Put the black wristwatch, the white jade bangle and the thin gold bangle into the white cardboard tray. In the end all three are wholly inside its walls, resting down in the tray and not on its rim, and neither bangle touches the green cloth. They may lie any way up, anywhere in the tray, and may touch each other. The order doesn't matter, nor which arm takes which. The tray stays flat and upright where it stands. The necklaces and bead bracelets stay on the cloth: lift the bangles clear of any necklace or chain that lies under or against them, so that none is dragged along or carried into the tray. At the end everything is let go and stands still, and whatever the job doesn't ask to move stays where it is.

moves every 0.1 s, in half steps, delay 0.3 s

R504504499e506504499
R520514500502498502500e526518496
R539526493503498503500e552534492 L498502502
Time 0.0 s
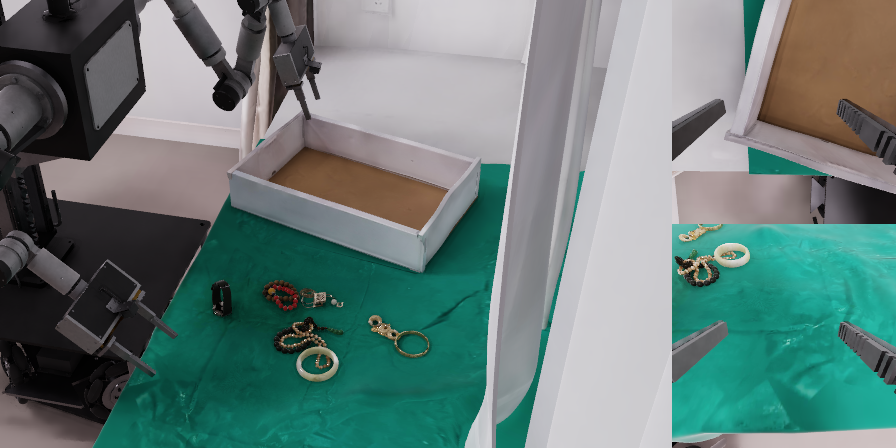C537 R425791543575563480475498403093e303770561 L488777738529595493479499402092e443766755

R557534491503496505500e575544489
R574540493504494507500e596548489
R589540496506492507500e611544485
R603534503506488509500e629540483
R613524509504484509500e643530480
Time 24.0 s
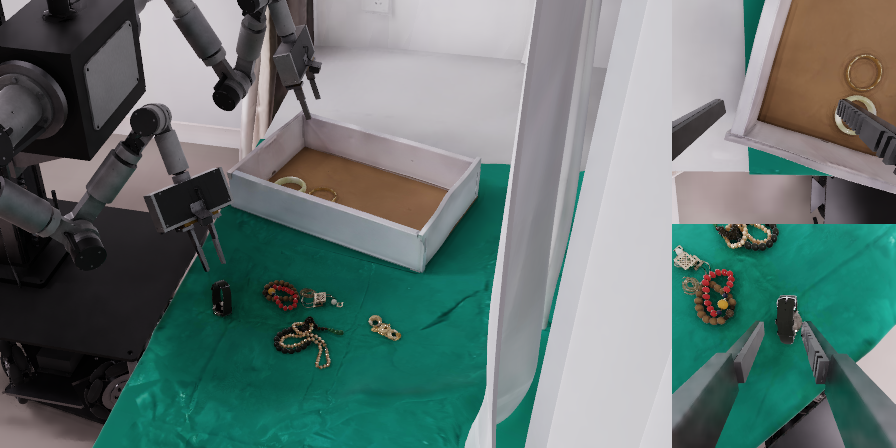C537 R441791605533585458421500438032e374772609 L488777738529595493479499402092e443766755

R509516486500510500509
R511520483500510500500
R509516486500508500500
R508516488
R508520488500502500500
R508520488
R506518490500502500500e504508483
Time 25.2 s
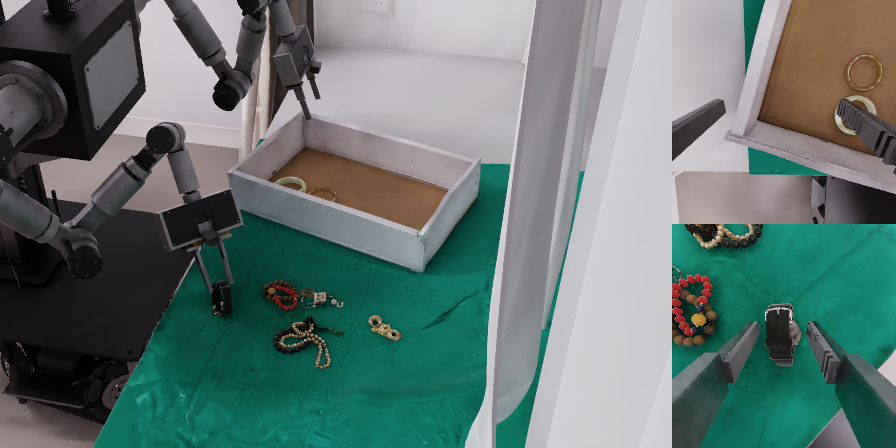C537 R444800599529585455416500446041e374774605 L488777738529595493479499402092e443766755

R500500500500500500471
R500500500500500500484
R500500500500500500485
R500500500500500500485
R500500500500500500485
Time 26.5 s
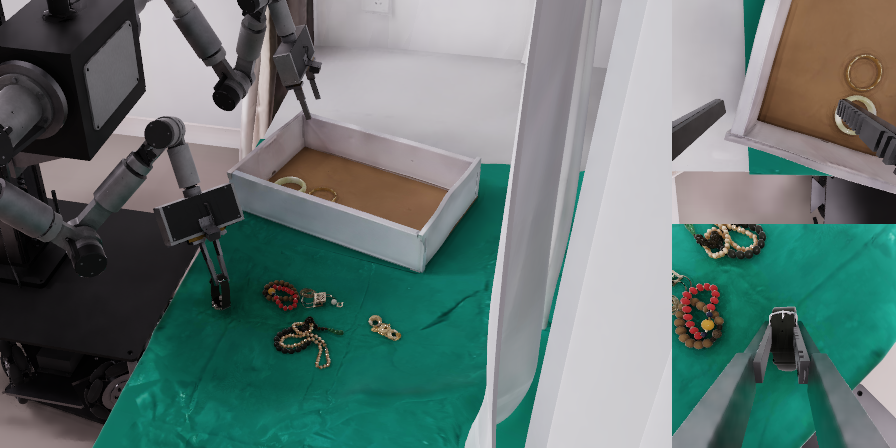C537 R445795599529585455416500445017e377773606 L488777738529595493479499402092e443766755

hold
hold
R505498503500498502490e504498501
R516498509501490504490e510494500
R533498519501478506490e518492498
R545496529502468508490e526488498
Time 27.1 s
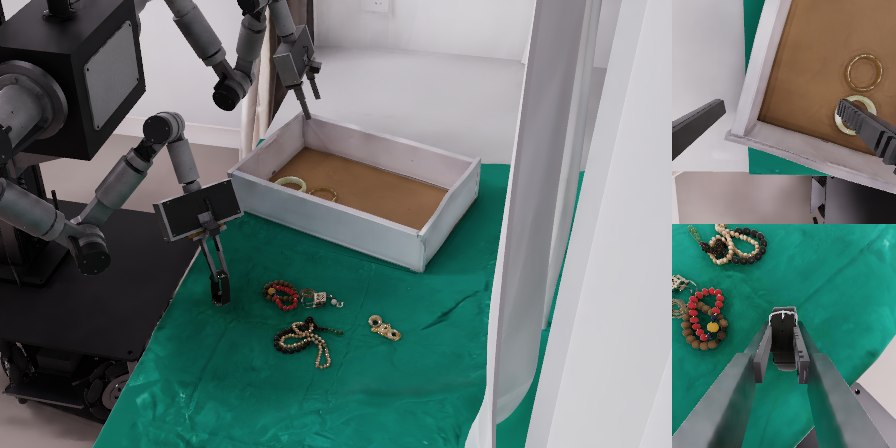C537 R445793599529585456416500445017e379772606 L488777738529595493479499402092e443766755

R557492536502458510490e534482498
R568490546502450510490e542478497
R572484558502444510490e547472498
R577478567502438510490e551466499
R576472575506434507490e551462499
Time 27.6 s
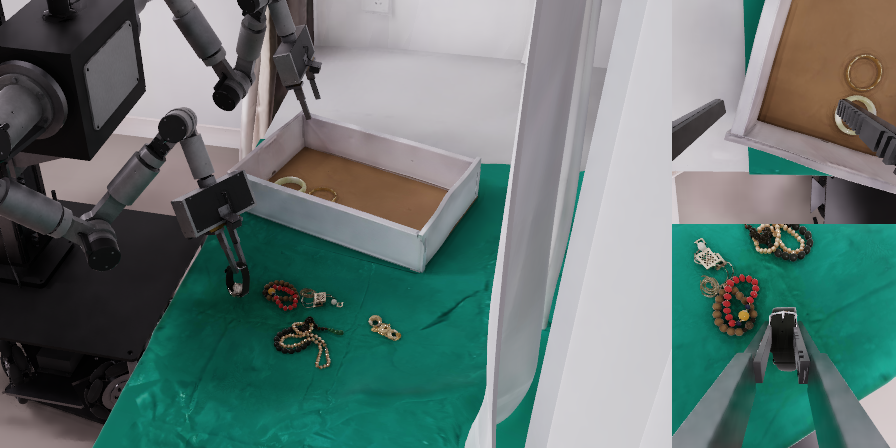C537 R458792607534588467439494421017e387768606 L488777738529595493479499402092e443766755

R574464582507432503490e551460499
R569456589506432501490e549456499
R560448593505430497490e549452499
R552440593506432492490e543454499
R546434594510434492490e541452501
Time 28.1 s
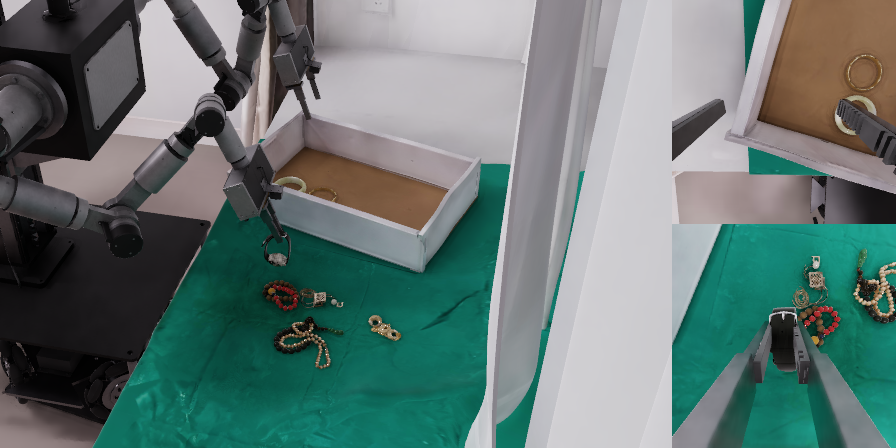C537 R477784627541591495499495400017e399758605 L488777738529595493479499402092e443766755

R535432593510438490490e535452502
R525434585510446488490e529456502
R518432578509452486490e525460501
R513438565509458486490e520464500
R508448552508466488490e516470500
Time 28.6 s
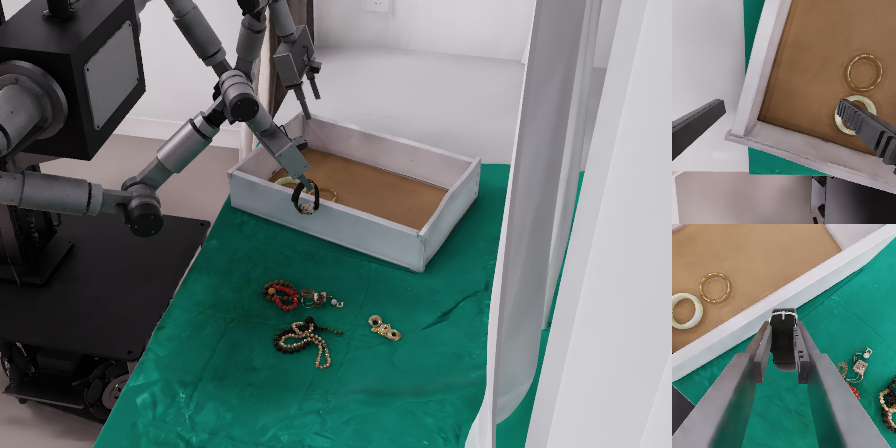C537 R489768652541587528556500417017e409746606 L488777738529595493479499402092e443766755

R504460538506476492490e513476501
R501476524503486495490e506486501
R500492508e502496500
hold
hold
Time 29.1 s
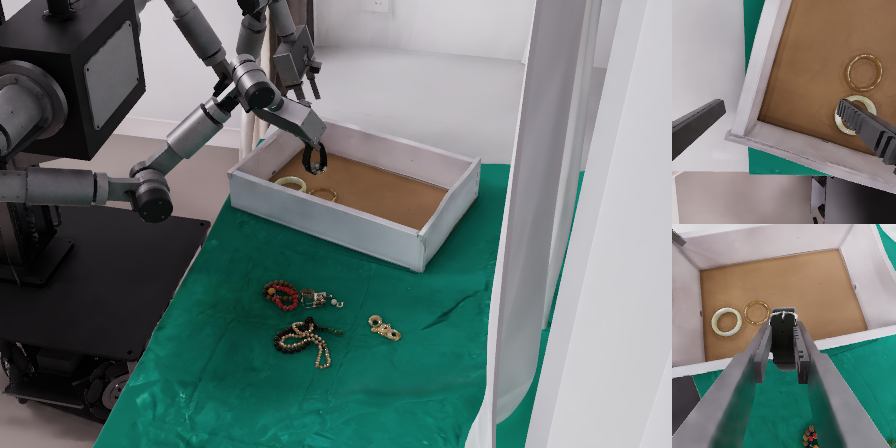C537 R490756664539581544576498436017e414739606 L488777738529595493479499402092e443766755

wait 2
R505506503e500500500
R518520514502502500490e498500502
R530540526e497498505
R539560536502502502490e497496507
R542574542502504502490e498494509
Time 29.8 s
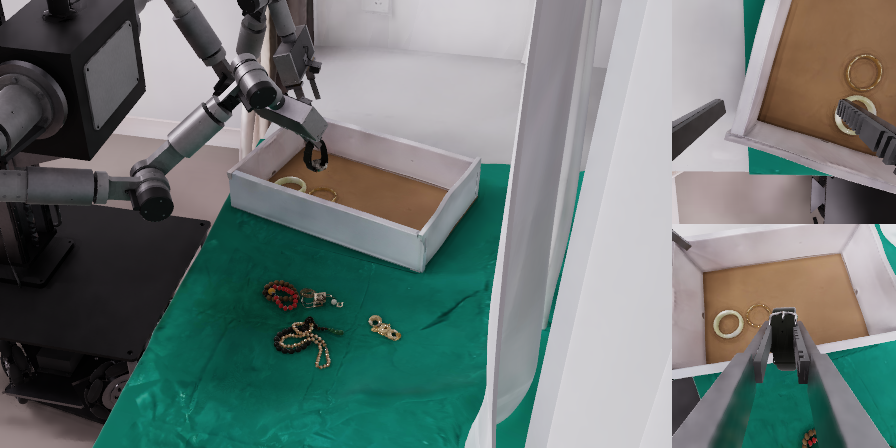C537 R492757666540580545576498435017e414739606 L488777738529595493479499402092e443766755

R540588542e496496509
R535598539500504500490e496496509
R528598533e496498509
R518594527500504498490e496498509
R511582520e495502507
